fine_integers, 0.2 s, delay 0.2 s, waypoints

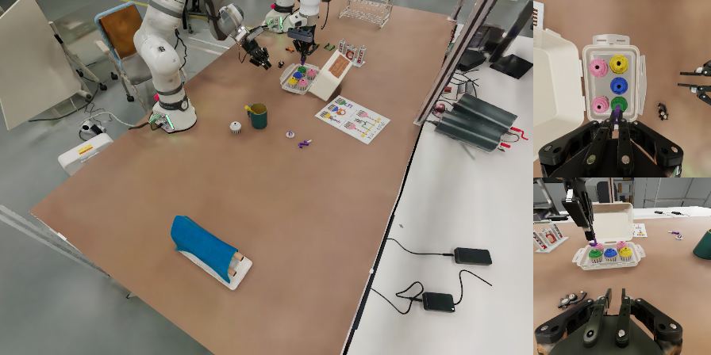R 173 -2 50, 80 -7 -60, -8 -100 1, 25. L 348 72 106, -4 2 -100, -100 -1 4, 10. Camera 861 -1148 858, -32 50 -81, 86 50 -3
17349,-155,5017,27687,-1086,13892,2509,34822,7247,10553,22176,-21963,-666,1027

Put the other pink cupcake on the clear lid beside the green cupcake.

17291,-84,4967,27677,-1101,13919,2499,34580,7487,10497,22171,-22006,-748,0
